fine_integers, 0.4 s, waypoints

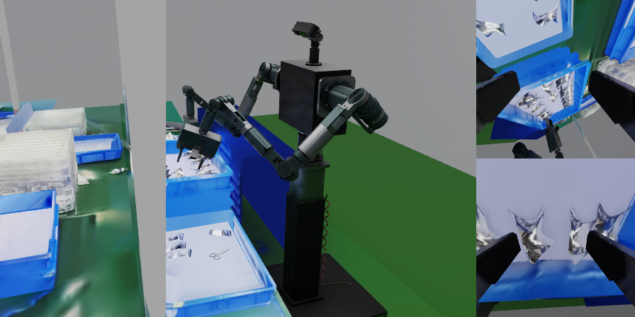R 425 -426 219, -1 -1 -100, -1 -100 1, 80. L 558 56 331, 26 -41 -88, 90 -23 37, 80. Camera 947 1675 949, -32 -88 -34, -94 34 0
42509,-42594,21915,31342,-213,-170,8000,55764,5619,33127,21343,15490,-473,8000

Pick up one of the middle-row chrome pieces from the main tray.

42509,-42594,21915,31337,-217,-184,8000,55573,2891,34181,20411,16348,-1097,8000
